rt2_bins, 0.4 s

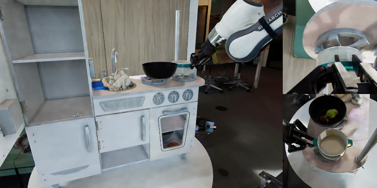R 596 -80 527, 71 -6 -71, 10 100 1, 28. Camera 1 543 669, 83 -45 -32, -48 -87 -3

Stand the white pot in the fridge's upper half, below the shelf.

0 128 128 127 128 128 129 255
